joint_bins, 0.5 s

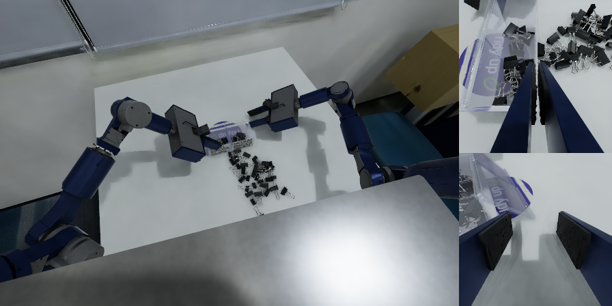R joints -69 77 102 -66 62 83 -87, 615 -222 27, 32 75 -58, 92 -39 0, 49. L joints -117 -109 129 -75 -33 76 43, 512 -68 58, 2 -67 -74, -100 -3 0, 2. Torso joints 495. Base. Head -14 58. Camera 117 -14 655, 51 -13 -85, -24 -97 0

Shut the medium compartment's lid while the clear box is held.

138 131 125 137 124 126 129 147 128 128 128 128 128 128 128 0 128 128 128 128 128 128
